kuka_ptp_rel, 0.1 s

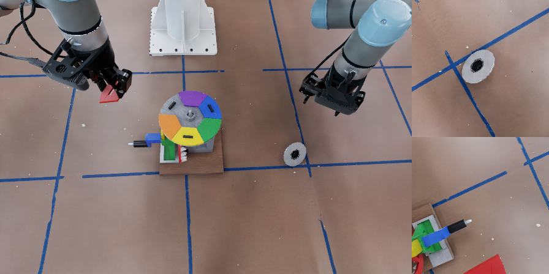R joints 44 -51 114 -117 118 81, 460 -186 252, 0 0 -100, -44 -90 0, 47. L joints -53 -109 -110 -81 -123 -16, 492 376 178, -1 4 -100, -52 -85 -3, 88. Camera 863 -5 804, -43 7 -90, 7 100 4

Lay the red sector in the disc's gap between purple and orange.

R: GRIP(8.2)
L: GRIP(87.4)
